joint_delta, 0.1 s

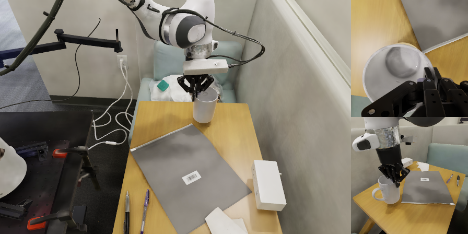R joints 22 38 8 -103 -19 136 -51, 557 296 130, -1 -13 -99, -100 -5 2, 6. Camera 435 -380 713, 5 70 -71, 100 -8 0

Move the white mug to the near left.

R489442517423454533404494
